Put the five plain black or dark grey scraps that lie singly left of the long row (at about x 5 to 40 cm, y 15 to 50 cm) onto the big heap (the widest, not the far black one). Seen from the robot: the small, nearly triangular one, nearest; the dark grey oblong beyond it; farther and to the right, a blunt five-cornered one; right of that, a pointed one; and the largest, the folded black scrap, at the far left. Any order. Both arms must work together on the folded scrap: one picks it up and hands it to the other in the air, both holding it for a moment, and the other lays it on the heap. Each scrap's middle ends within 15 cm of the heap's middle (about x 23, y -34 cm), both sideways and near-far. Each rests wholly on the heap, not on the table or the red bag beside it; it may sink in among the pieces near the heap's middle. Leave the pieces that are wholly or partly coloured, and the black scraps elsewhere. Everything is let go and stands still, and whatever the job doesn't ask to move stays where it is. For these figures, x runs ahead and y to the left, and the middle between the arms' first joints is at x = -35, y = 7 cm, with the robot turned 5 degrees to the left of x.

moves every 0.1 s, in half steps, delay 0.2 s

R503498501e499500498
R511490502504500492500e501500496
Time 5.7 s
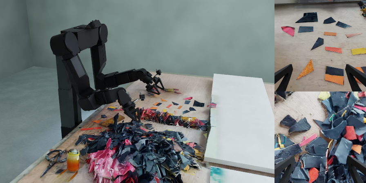C520 R500687646551584481519467407099e423680694 L541684754574561471464499407099e441682804

R524480506508500487500e500500489
R532470512512500481500e500500483
R539462514513500478500e500500477
R543458512517502477500e497500469
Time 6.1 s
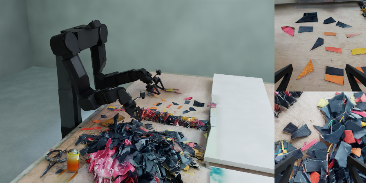C520 R504684648557581484515471406099e423680693 L541684754574561471464499407099e441682804

R546454515522500473500e498498465
R549450523528498471500e499498462
R547448523533500473500e500496460
R546448526538498476500e501496455
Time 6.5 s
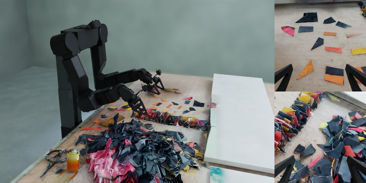C520 R512674652572569496509485402099e422680689 L541684754574561471464499407099e441682804

R542446529542498476500e503494454
R539450526546498481500e502492453
R534456530548494485500e502492453
R530464530550494491500e503490450
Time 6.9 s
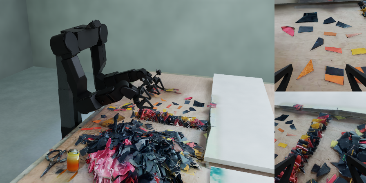C520 R521664659584552515508516402099e421680682 L541684754574561471464499407099e441682804

R525474529552494498500e501490451
R522484530553492504500e501488451
R518492532551492511500e502488453
R513500531548492516500e501486455
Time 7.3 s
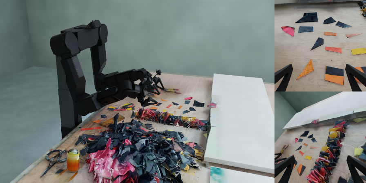C520 R525657665587537533512549414099e420679675 L541684754574561471464499407099e441682804

R510508533547490519500e500486458
R506516530544490522500e500486460
R504522528541492526500e500486460
R499522528535490528500e500486464
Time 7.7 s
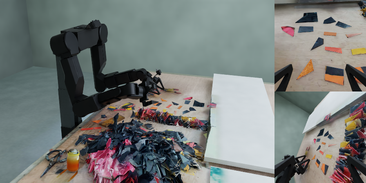C520 R528657674580527553508583445099e420677666 L541684754574561471464499407099e441682804

R495524527530490525500e500486466
R496520523526492525500e502488470
R492522520519492523500e501488474
R493514515517492517500e503490478
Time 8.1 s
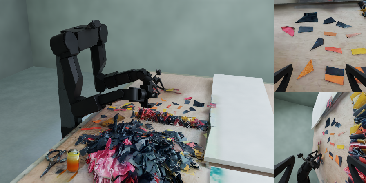C520 R527662681572525565494595470099e419675661 L541684754574561471464499407099e441682804

R496510508511494513500e502492482
R500506500505498509500e503492486
R501498497e505494490
R503494497
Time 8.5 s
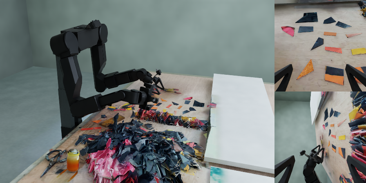C520 R525665684566525570484597480099e419674658 L541684754574561471464499407099e441682804

R502492495
R502492495
R502492495
R502492495
R503494497
R502496499
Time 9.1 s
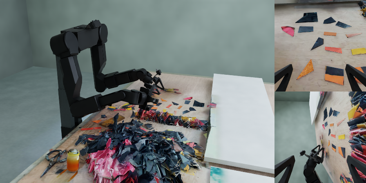C520 R525666684566526570482597482099e419674658 L541684754574561471464499407099e441682804

hold
hold
hold
L504496499500508500460
L508490497499514498460
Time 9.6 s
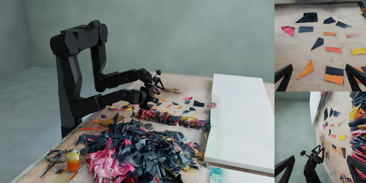C520 R525665684566526570482597481099e419673657 L541684754574561471464499407099e441682804

L524490502501522496460
L536492500499530496478
L551502505501530497494
L558512507501530497500
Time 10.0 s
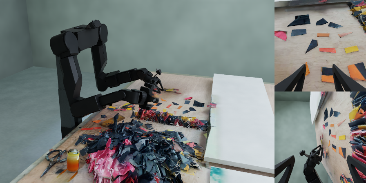C520 R525665684566526570482597481099e419673657 L541683751569560459451497413046e445680809

L557522505501530497500
L555530506502530499500
L547538502503530501500
L546544498503532501500
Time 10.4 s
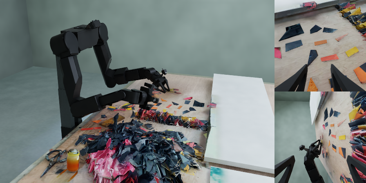C520 R525665684566526570482597481099e419673657 L551683750560556443431499427043e458674818

L540548500501532502500
L537550508501526502500
L525540510503516503500
L516538509504508505500
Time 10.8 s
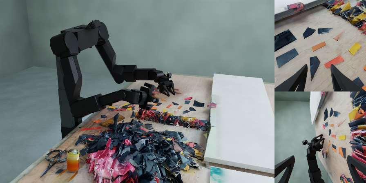C520 R525665684566526570482597481099e419673657 L557688748547554430417500444043e470668822

L510532503503508501500
L510530505503508501500
L511524507503506501500
L512518509
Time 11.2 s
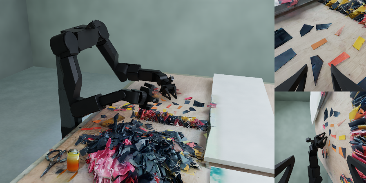C520 R525665684566526570482597481099e419673657 L560695748539554425411499454043e476664823

L507516508
L504518505
L504518505
L505514502
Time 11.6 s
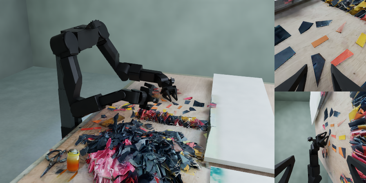C520 R525665684566526570482597481099e419673657 L561698748537554424411499455043e478663823

L504506501
hold
hold
hold
